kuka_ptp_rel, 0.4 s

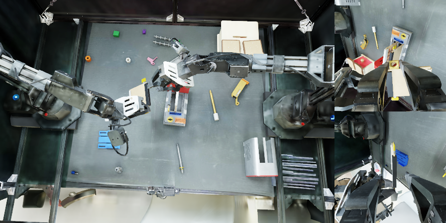R joints -9 2 13 32 26 53, 17 60 244, -12 78 -61, 6 -61 -79, 39. L joints -20 -16 31 25 43 48, -59 88 220, 8 -61 -79, -12 78 -62, 18. Camera -277 1 1035, 26 2 -97, 4 -100 -1

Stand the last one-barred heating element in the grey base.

R: PTP_REL {A1 0.07, A2 1.40, A3 -0.74, A4 0.59, A5 -0.61, A6 -0.65}
R: GRIP(39.1)
L: PTP_REL {A1 -0.15, A2 0.02, A3 0.05, A4 0.47, A5 0.09, A6 -0.25}
L: GRIP(0.0)
